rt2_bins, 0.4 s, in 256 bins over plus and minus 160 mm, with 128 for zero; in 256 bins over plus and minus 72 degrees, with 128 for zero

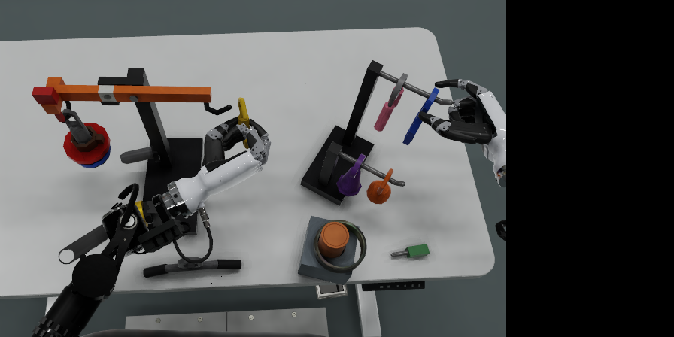R 491 -362 255, 57 80 21, 82 -58 -2, 60, tips -69 103 189, -73 183 203, -73 119 151, -92 124 140, -112 128 130. L 487 -62 232, 95 -25 -18, -23 -97 9, 14, tips 49 118 184, 52 170 194, 53 127 144, 74 131 135, 95 135 126. Camera 82 -48 894, 44 -3 -90, -7 -100 0

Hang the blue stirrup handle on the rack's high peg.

0 116 111 134 128 128 128 71 128 128 128 128 128 128 128 128 128 128 128 128 128 128 128 128 142 127 127 128 129 255 128 128 128 128 128 128 128 128 128 128 128 128 128 128 128
